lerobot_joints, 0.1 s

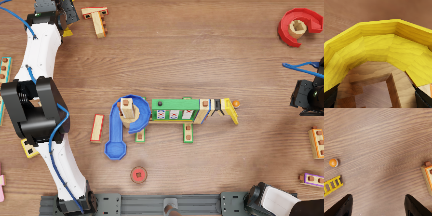R joints -21 78 74 -69 -1 -2, 270 -355 220, 28 -10 -96, -32 -95 0, 52. L joints 7 126 107 -26 -8 -9, 592 352 166, 67 22 -70, 34 -94 2, 63. Camera 26 42 910, 31 -2 -95, -1 -100 2
{"right_j1.pos": -21.2, "right_j2.pos": 78.3, "right_j3.pos": 73.9, "right_j4.pos": -69.2, "right_j5.pos": -0.9, "right_j6.pos": -2.5, "right_grip.pos": 56, "left_j1.pos": 7.5, "left_j2.pos": 126.4, "left_j3.pos": 106.9, "left_j4.pos": -25.7, "left_j5.pos": -7.9, "left_j6.pos": -9.2, "left_grip.pos": 68}

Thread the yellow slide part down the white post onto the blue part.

{"right_j1.pos": -21.2, "right_j2.pos": 78.3, "right_j3.pos": 73.9, "right_j4.pos": -69.2, "right_j5.pos": -0.9, "right_j6.pos": -2.5, "right_grip.pos": 56, "left_j1.pos": 3.8, "left_j2.pos": 114.7, "left_j3.pos": 99.1, "left_j4.pos": -26.1, "left_j5.pos": -6.2, "left_j6.pos": -9.5, "left_grip.pos": 24}
